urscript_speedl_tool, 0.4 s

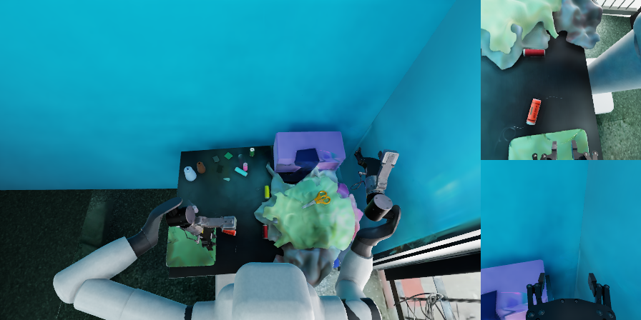R 485 906 475, 22 26 94, 97 0 -22, 71. L -133 1072 177, 33 93 -15, -2 -15 -99, 24. Camera 1198, -2 90 45, 100 2 0

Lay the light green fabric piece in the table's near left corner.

speedl(in_tool([0.000, 0.000, 0.000, 0.00, 0.00, 0.00]), a=5) # right
rq_move(0) # right
speedl(in_tool([0.053, -0.112, -0.172, 0.27, 0.46, -0.05]), a=5) # left
rq_move(167) # left
